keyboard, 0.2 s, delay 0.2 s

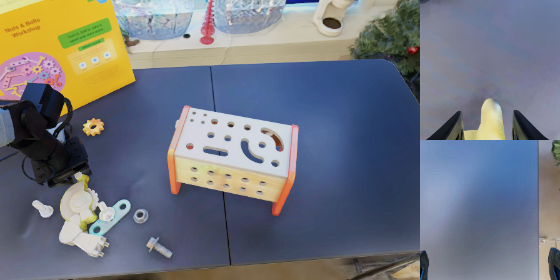R 476 310 323, -6 86 50, 99 -1 13, 98. L -296 594 299, 9 99 10, 87 -13 48, 40. Camera 631, 1 83 56, 100 -1 0

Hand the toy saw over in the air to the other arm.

-
